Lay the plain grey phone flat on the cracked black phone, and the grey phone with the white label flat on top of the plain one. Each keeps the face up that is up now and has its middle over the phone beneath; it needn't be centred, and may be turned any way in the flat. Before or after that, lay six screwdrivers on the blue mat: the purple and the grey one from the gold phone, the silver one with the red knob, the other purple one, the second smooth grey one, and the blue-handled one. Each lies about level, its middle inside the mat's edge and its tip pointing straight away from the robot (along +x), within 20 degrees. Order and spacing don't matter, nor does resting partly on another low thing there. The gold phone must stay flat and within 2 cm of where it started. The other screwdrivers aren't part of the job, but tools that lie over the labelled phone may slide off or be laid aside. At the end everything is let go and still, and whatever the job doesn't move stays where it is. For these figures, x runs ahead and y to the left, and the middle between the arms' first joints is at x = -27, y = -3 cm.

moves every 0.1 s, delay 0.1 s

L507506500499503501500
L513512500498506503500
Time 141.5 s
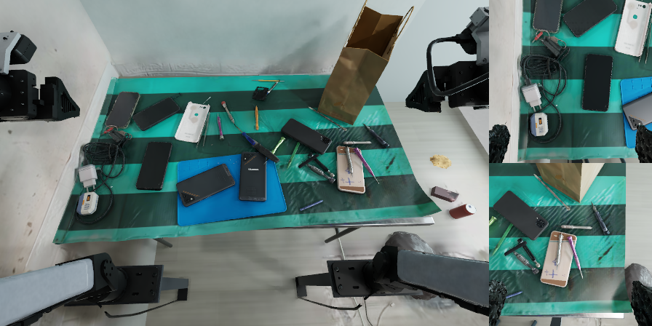C561 R590578324500588547600497505094 L412580315500589545600498505094

L526525499496513505500
L537531499497518508500
L546536499498524509500
L549537500500526510500
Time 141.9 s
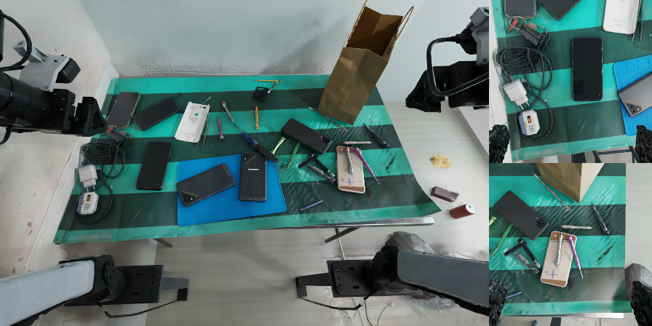C561 R590578324500588547600497505094 L425593314505594534599500485094

L550538502501528510500
L551540504501528510500
L552541506501529509500
L552544507500529508500
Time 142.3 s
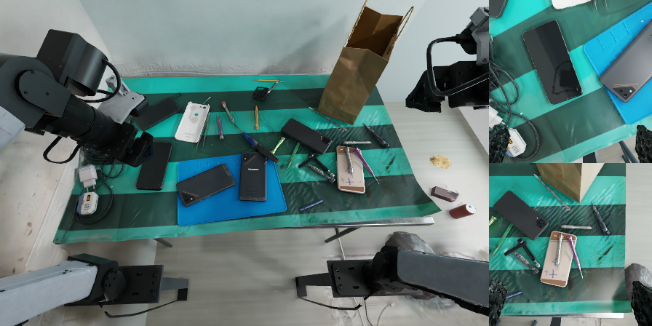C561 R590578324500588547600497505094 L444608312507596527588507453094

L553548508499530507500
L555550508499530506500
L553545508500529504500
L550542507500527502500
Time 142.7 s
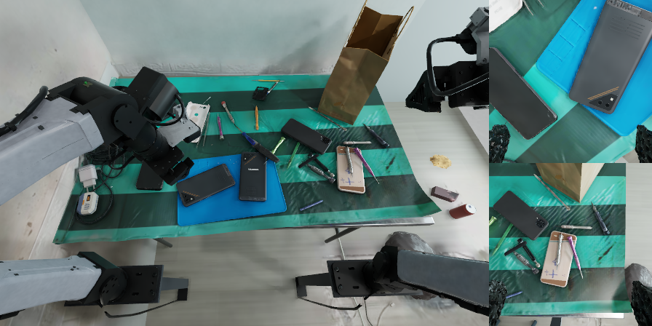C561 R590578324500588547600497505094 L462624313508598518567508426094

L539532506501522501500
L531525505501518500500
L521516504501513500500
L515512502500510500500
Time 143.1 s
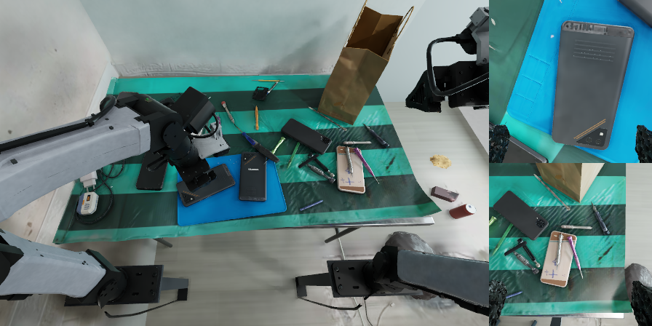C561 R590578324500588547600497505094 L472633315509598517551510415094

L510508500500506500500
L506505499499504499500
L505503499
L503503498
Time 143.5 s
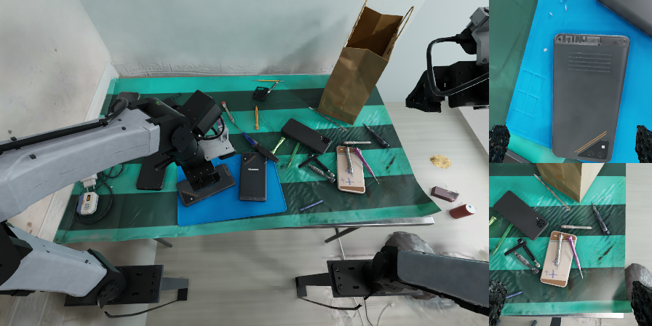C561 R590578324500588547600497505094 L474635315510598517548510413094

L503503497
L503503497
L503502497
L502502498
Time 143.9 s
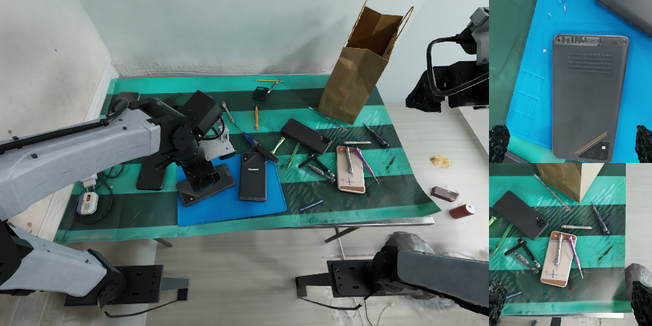C561 R590578324500588547600497505094 L474635315510598516547510412094

L502501498
hold
hold
hold
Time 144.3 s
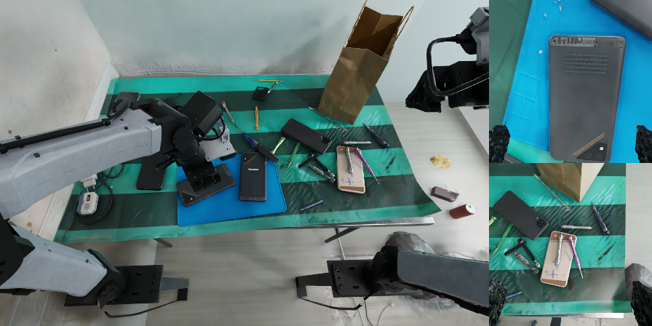C561 R590578324500588547600497505094 L475635315511598515547509412094

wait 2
L500507499498501502500
L500515498496501504500
L499526496493501506500
L498532495491501508500
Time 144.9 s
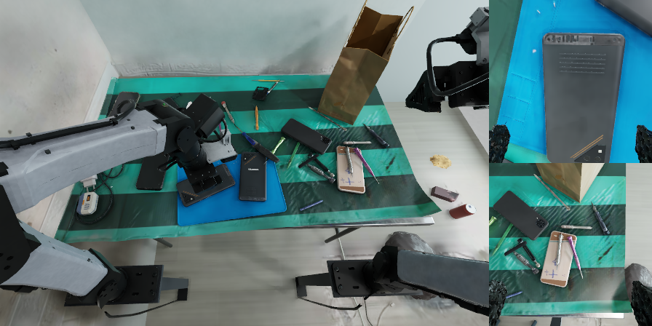C561 R590578324500588547600497505094 L475640314508599511545506411094

L498528496492501507500
L498522497494501506500
L499512500497501503500
L499507502498500502500
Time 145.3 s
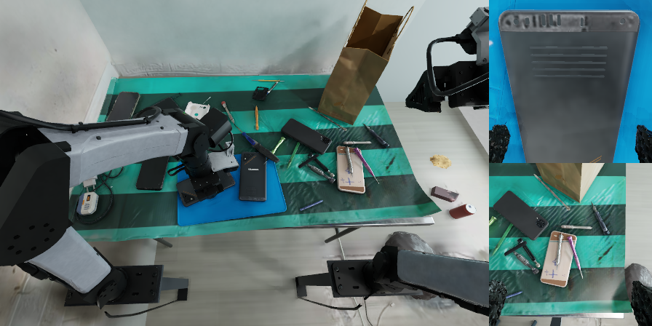C561 R590578324500588547600497505094 L474650311501600501544501410094

L500504502
L499504502499500502500
L500501502
L500499503
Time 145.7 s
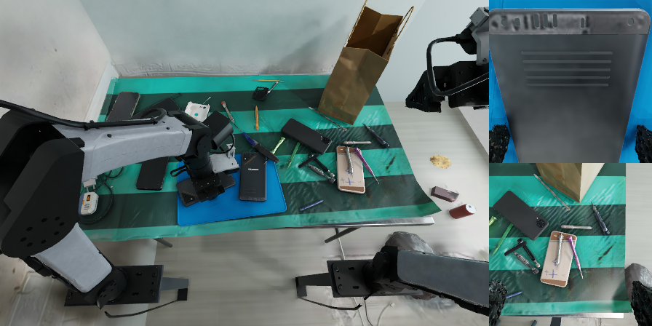C561 R590578324500588547600497505094 L474652312500600500544500410094

L500498503
L500498503
L500498503
L500498503
L500498502
L499499501
L498499500
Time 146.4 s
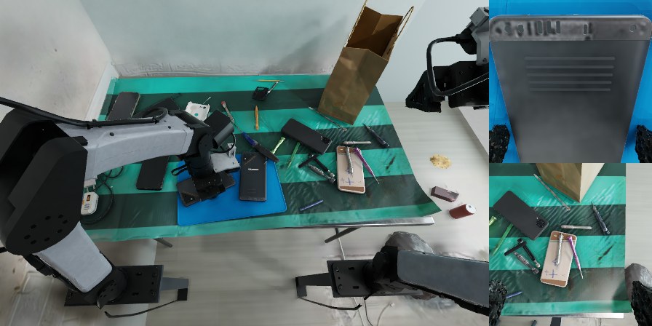C561 R590578324500588547600497505094 L475651312500600500544500410094

L498499500
L498499500
L498499500
L497499499
L497500499
L498500498499500501460
L498500498499500501460
L498500498499500501460
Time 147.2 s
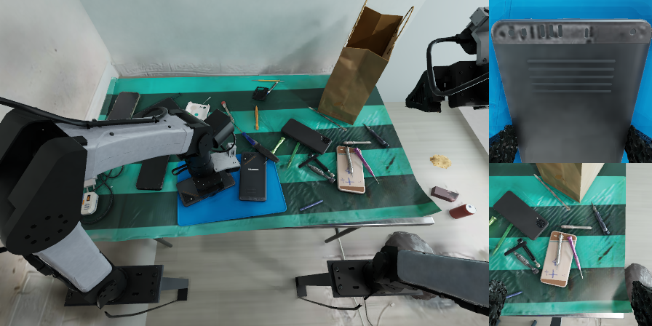C561 R590578324500588547600497505094 L475651313501600501544500410079

L498500498499500500460
L498500498499500500460
L499492500500500500490
L500485501502500499490
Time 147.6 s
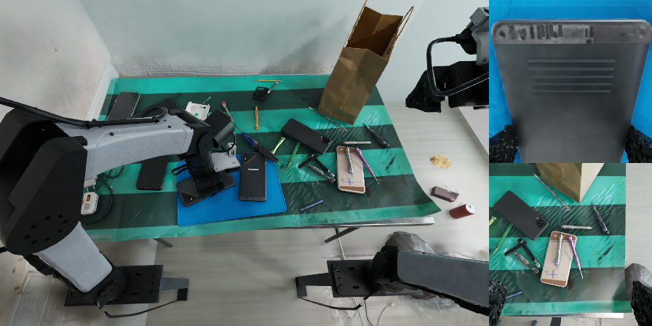C561 R590578324500588547600497505094 L475651312500600500544500410079

L502474503503500498490
L505464507506499496490
L506462508507500494490
L506463508508500494490
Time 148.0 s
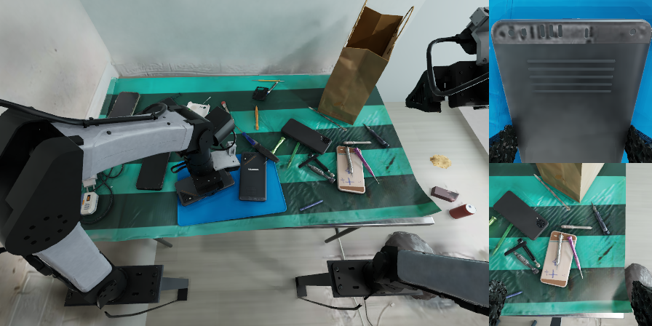C561 R590578324500588547600497505094 L475647313500600500544500410079

L504472505506500495490
L503479504505499496490
L503484504504499497490
L503484504505499496490
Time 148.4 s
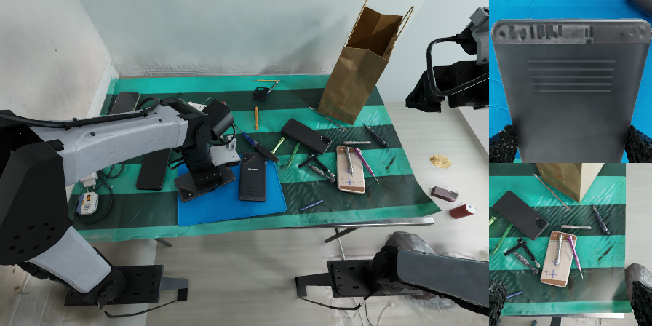C561 R590578324500588547600497505094 L475644313501600501544501410079

L504484505505499496490
L504485505505499496490
L504486505505500496490
L503490504504500497490
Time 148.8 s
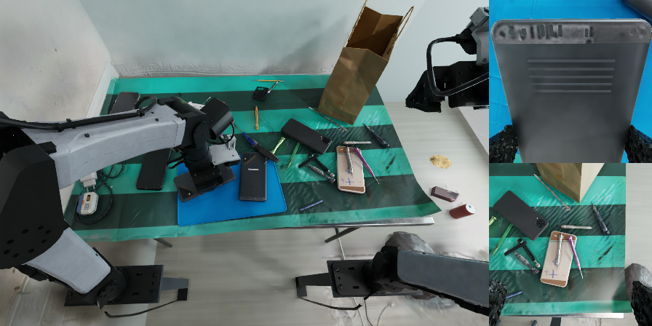C561 R590578324500588547600497505094 L475641313503600504544502410079

L502495503
L502499502
L501501502
L501501502
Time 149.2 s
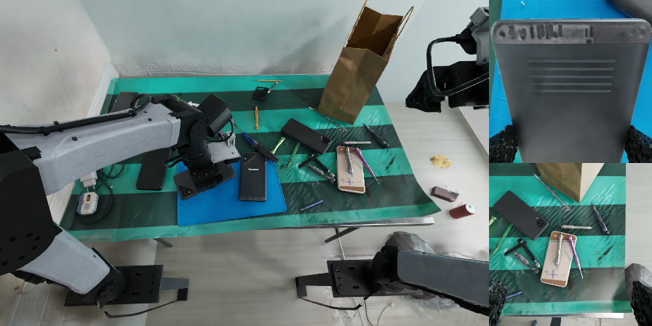C561 R590578324500588547600497505094 L476640314504600505544503410079

L501501502
L501501502
L501501502
L502501502
L501501502
hold
L493498504500494500490
L486495506499488500490
L470490512499476499490
L454486518500465499490
L439485522499454498490
L431488520498448498490
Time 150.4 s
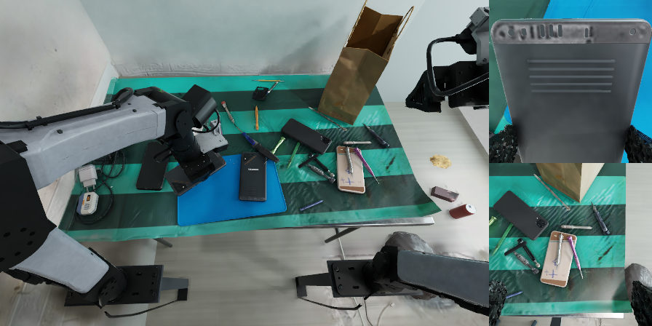C561 R590578324500588547600497505094 L464637321504599509568504427079

L428498517496446499490
L430505514495446499490
L443513508494454499490
L454520505493462499490
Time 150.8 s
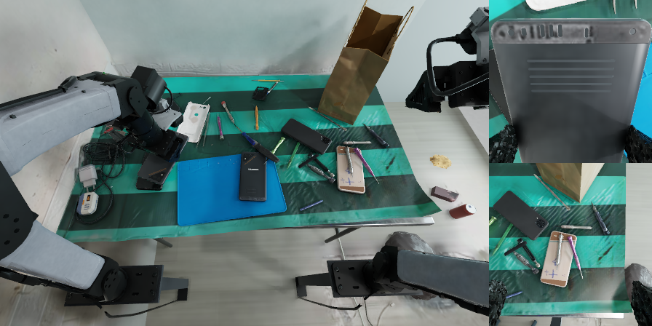C561 R590578324500588547600497505094 L440635328501599511596501473079

L473528499492475500490
L487535495491485500490
L495534493491492500490
L498532491492495500490
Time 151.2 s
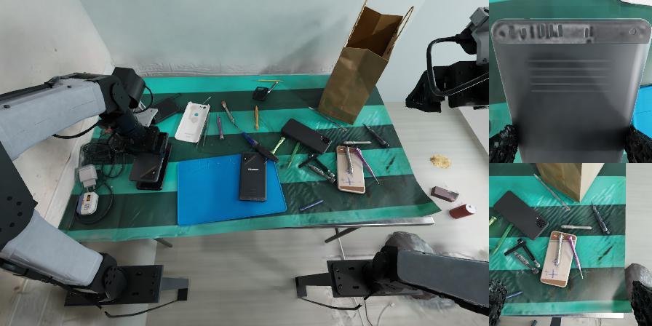C561 R590578324500588547600497505094 L433640328500600506600500492079

L498529490493496500490
L498527490493497500490
L498524490493497500490
L498523491493497500490
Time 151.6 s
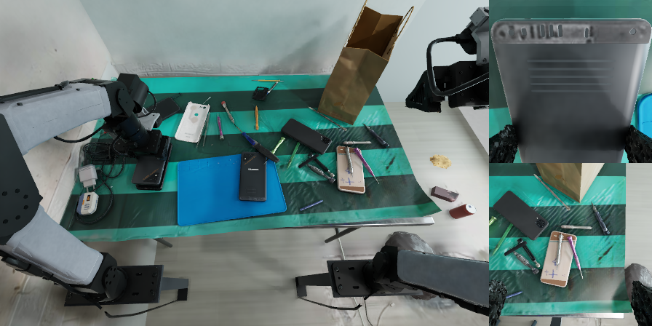C561 R590578324500588547600497505094 L433644328500600505600500493079

L498521490494497501490
L498519489494498501490
L498518489494498500490
L498517489494498500490
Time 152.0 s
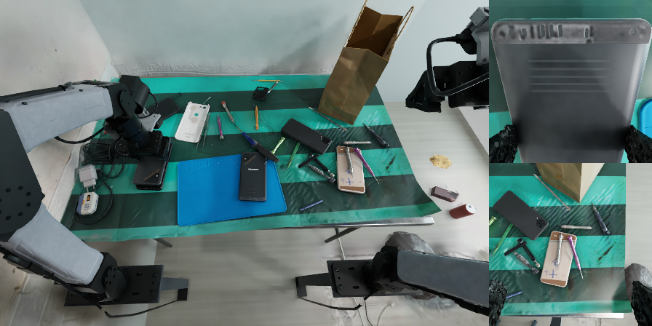C561 R590578324500588547600497505094 L433645328500600504600500494079

L498517489494498500490
L498515490494498500490
L498509494496498500490
L498503498
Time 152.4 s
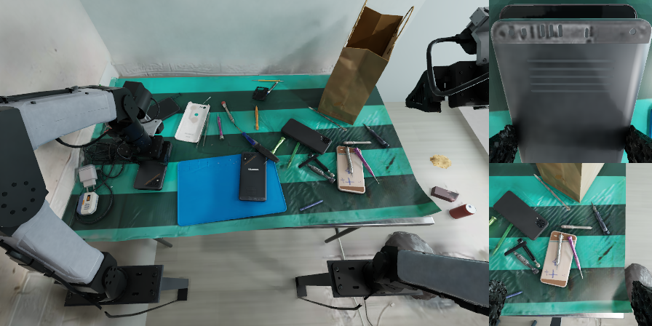C561 R590578324500588547600497505094 L433649326500600499600500495079

hold
hold
hold
hold
L500500499500500500515
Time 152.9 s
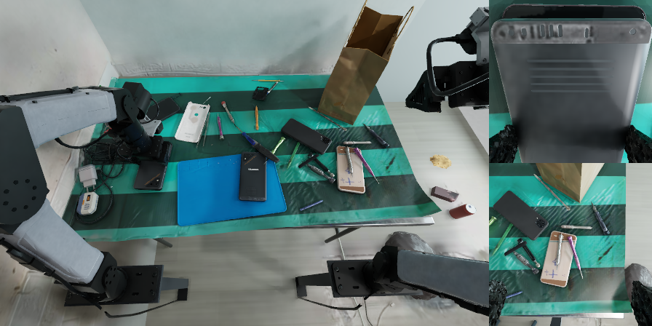C561 R590578324500588547600497505094 L433649326500600500600500496079

L500500499500501500515
L500500499500501500514
hold
hold
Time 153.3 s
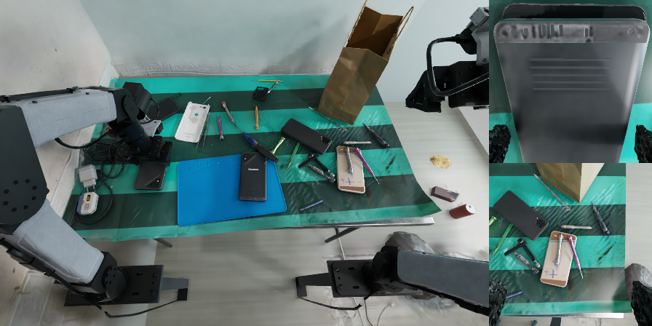C561 R590578324500588547600497505094 L433649326500600500600500496093

hold
L500491502503500500500
L501482504506500500500
L502464507513500499500
L503447510519500498500
L519444509520500497500
L533451507517500497500
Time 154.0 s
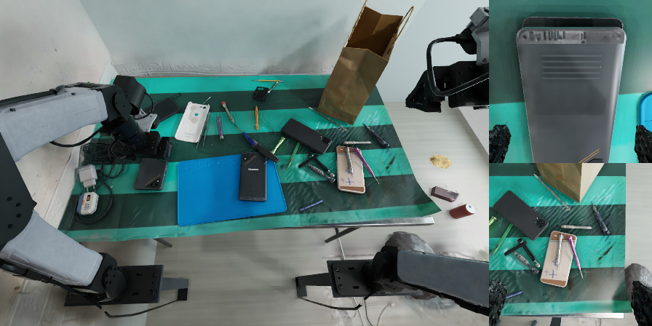C561 R590578324500588547600497505094 L433638328501599514600500497093

L555471499509500497500
L570483495503500497500
L576489495501498497500
L575493496499495498500
